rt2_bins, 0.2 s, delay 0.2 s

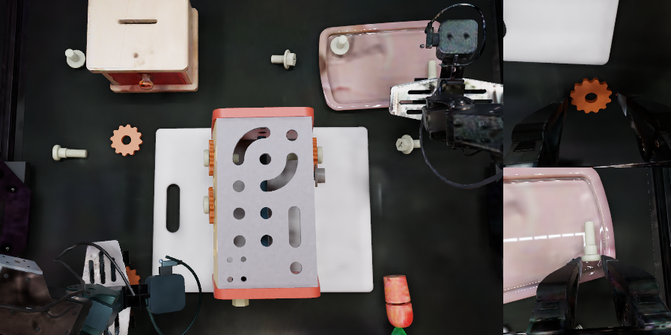R 215 -290 25, 49 -23 -84, -6 -97 23, 23. L -108 217 13, -1 1 -100, -99 -11 1, 60. Camera 1 4 698, 12 1 -99, 0 -100 -1

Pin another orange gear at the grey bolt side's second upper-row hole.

0 128 128 128 128 128 128 255 129 128 128 127 127 130 176
